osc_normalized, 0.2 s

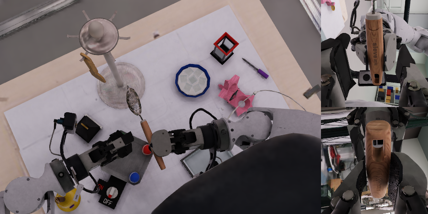R 291 5 250, 27 95 16, -1 -16 99, 23. L 331 52 260, 8 -98 -18, -5 -18 98, 44. Camera 195 35 1134, 19 -10 -98, -45 -89 0

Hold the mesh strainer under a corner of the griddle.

[0.000, 0.000, 0.000, 0.000, 0.000, 0.000, 0.86, -0.005, 0.049, 0.008, -0.002, 0.001, -0.001, 0.26]
